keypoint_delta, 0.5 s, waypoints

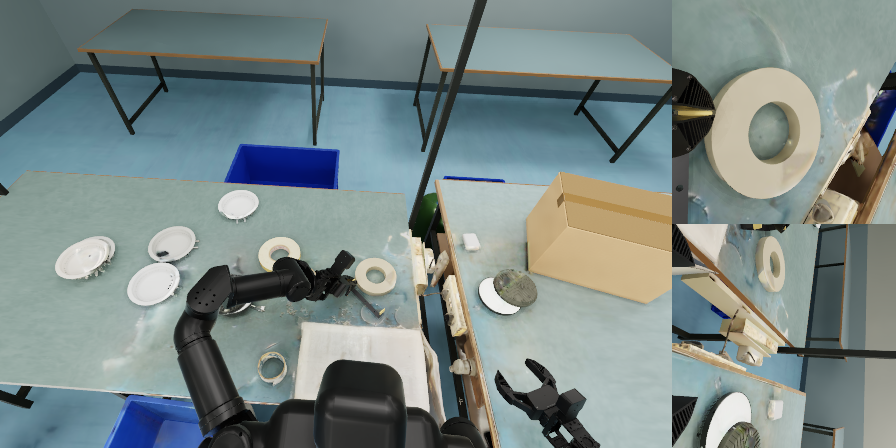R 512 946 298, -30 27 92, 95 -1 31, 94. L 88 1052 610, 53 72 45, 66 -1 -75, 3. Camera 1087, 2 76 65, 100 -3 0

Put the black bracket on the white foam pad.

L500461500499499504505498498
